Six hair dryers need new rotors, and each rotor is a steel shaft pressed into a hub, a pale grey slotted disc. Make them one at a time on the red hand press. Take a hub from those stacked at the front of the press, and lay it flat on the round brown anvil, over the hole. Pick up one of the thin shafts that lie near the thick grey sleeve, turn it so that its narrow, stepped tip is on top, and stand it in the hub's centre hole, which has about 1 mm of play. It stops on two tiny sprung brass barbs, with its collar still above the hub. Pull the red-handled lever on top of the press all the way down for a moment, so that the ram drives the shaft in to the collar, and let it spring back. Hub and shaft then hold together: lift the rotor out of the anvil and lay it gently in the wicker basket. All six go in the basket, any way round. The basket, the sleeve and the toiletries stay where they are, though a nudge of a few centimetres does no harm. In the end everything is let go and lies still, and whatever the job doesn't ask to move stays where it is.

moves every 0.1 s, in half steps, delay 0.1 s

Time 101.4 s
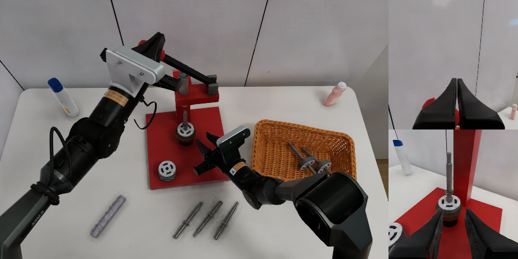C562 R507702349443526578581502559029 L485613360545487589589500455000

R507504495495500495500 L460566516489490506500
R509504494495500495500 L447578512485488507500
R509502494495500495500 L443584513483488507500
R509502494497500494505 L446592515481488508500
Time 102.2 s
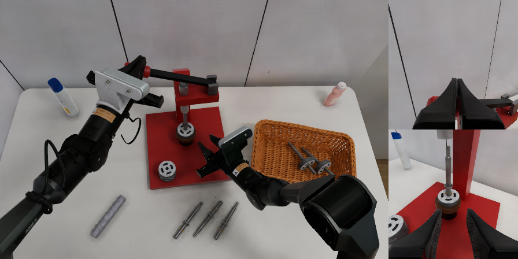C562 R509703348444532576581501559033 L474630360538497593593501462000

R509502494497500494500 L468602512481492506500
R509502492495500495500 L474606513481494506500
R509504492495500493500 L478620514479494506500
R509502494497500494500 L481618516477494507500
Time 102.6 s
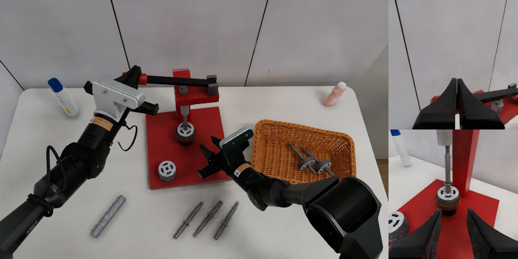C562 R510703346445535576581501559033 L470637360536498593593501464000

R509504494497500494500 L483632518473494509500
R511504494495500493500 L483644518469494510500
R511504494495500493500 L485636517469496510500
R509502494495500493500 L487622517469496510500
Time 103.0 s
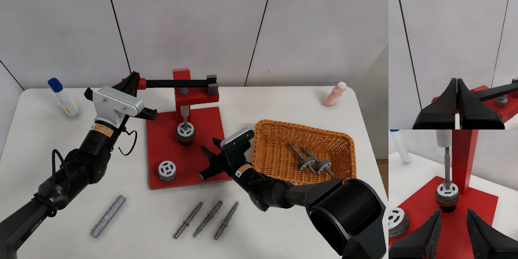C562 R511703345445537575581501558033 L469644360534498594594501466000

R509502492497500494500 L493586514475498507500
R509502494497498494500 L494564511481498506500
R507502495497498494500 L490546500481498506500
R507502495497500494500 L486534491481496506500
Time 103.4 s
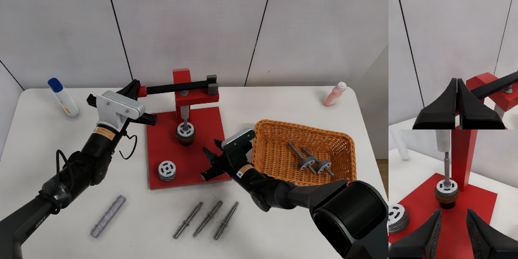C562 R512704345446540574581501559033 L468650360534503594594501466000

R507502495 L480504473485496505500
R507502495497500496500 L478474460489498504500
R507502496 L482474463491498504500
R506502497497500496500 L485476464493500504500
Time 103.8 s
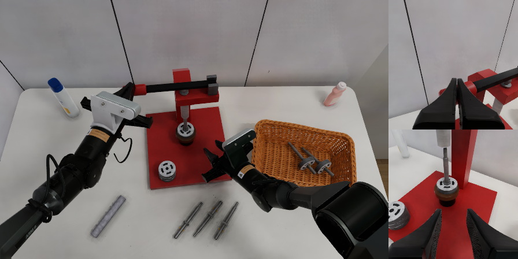C562 R513704344446542573581501559033 L465647357533508594594501467000

R506500497 L488482468493500504500
R506502497 L490484467493500504500
R506500497497500496500 L490488471492500502500
R504500497 L491486477
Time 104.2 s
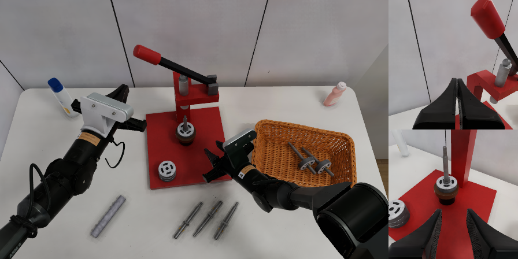C562 R514704343447543573581500559033 L463644352532512594595501468000

R504500499 L494474481
R504500499 L495472483
R504500499 L495470483
R504500497499500496500 L497470482
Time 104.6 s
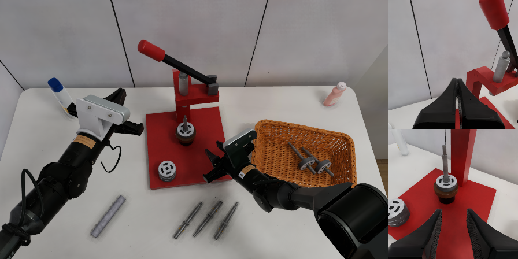C562 R514704343447544573581500559033 L462643349532514594595500468000

R504502497 L497470484
L497472486
L498474490
L500476492
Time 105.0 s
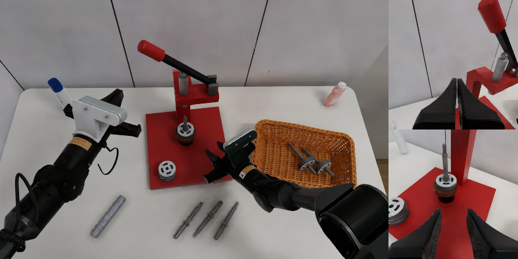C562 R514704343447544573581500559033 L461642348532515594595500468000

L501478494
L501478496506500501500
L501478496506500501500
L499478496
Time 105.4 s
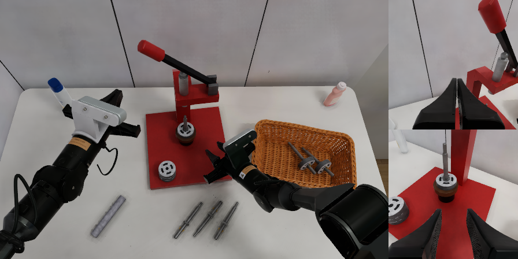C562 R514705343447545572581499559033 L460641347531515594595500468000

L501480496
L504484497
L504490499
L504496499
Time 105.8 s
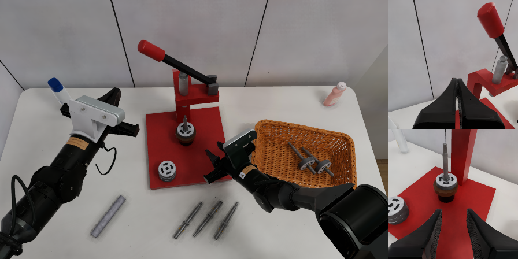C562 R514705343447545572581499559033 L460639347531513594595501469000

hold
hold
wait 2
R486500511503506504500 L503508495496502499514
R474500521509512506500 L508514490492504500505
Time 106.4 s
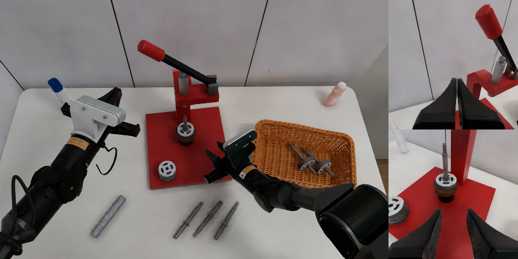C562 R515705343448545573581499559033 L461639347531513594595501468001

R453502540517520513500 L513524485486506501500
R436498557526526517500 L517532482482508502500
R450494548521520514500 L514528487484506503505
R450492548523522514500 L515532485482508503506
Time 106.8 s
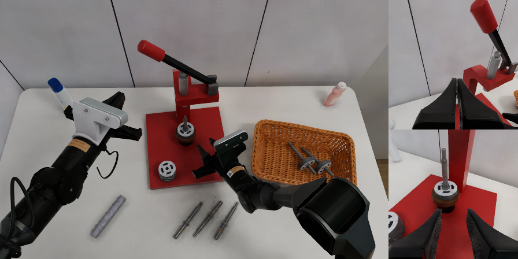C562 R508706348454537581587500550033 L462641345534518592594500465000

R443494552525524515500 L518536480480508502506
R449496543523522514500 L515530483482508502505
R457496549518516511493 L518534480480508502500
R459494561516512507493 L520540478476508503500
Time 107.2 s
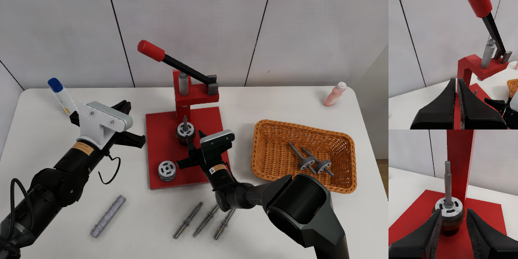C562 R500707355462525589592501539032 L465646342537527589592498462002

R463490562511508506488 L526546475472510503505
R472490554507504503491 L527548472472510503505
R486496533502502502476 L527550470471510506500
R493502518500500500480 L525552473471510508500
